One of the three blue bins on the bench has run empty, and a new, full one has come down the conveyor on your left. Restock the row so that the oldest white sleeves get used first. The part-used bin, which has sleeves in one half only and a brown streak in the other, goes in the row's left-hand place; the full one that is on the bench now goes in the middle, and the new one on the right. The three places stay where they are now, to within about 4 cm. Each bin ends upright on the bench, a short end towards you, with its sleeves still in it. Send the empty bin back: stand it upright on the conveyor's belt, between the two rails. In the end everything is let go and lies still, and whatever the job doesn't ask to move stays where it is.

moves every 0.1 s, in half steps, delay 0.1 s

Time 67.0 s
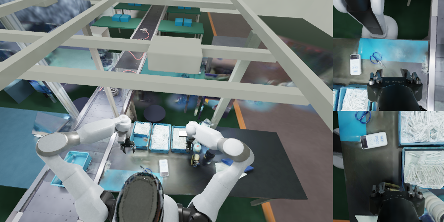C549 R551777383501600501509499600059e589655318 L438757363502598479400502499059e373650323

R495488478
R493496488e492484494
R492500492e490488501
R490500495
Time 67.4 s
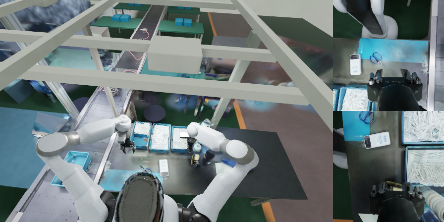C549 R552776381501600501509499600059e590652316 L438757363502598479400502499059e373650323

R490500495
R490500495
R490500495
R490500495
R490500495
R490500495
R492500496
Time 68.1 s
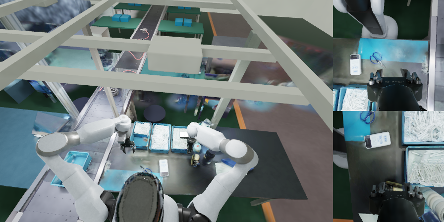C549 R551776381501600501509499600059e590652316 L438757363502598479400502499059e373650323

R496500498
R496500500
hold
hold
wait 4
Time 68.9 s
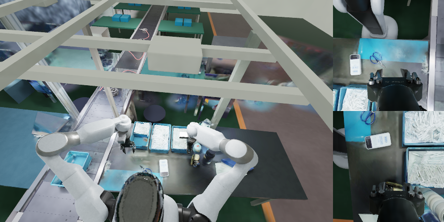C549 R551776381501600501508499600059e589652316 L438757363502598479400502499059e373650323

hold
hold
hold
hold
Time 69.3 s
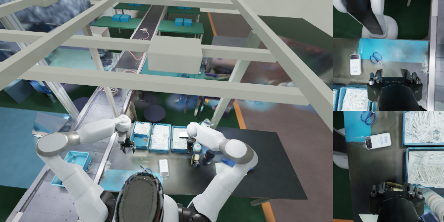C549 R550776381500600500508500600059e589652316 L438757363502598479400502499059e373650323

hold
hold
hold
hold
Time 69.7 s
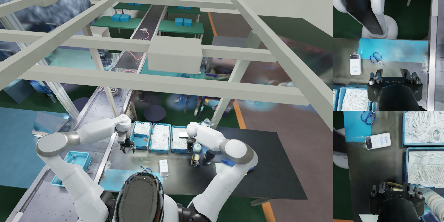C549 R550776381500600500508500600059e589652316 L438757363502598479400502499059e373650323

hold
hold
hold
hold
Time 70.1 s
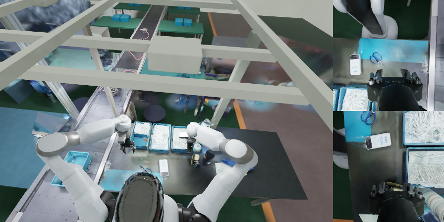C549 R550776381500600500508500600059e589652316 L438757363502598479400502499059e373650323

done
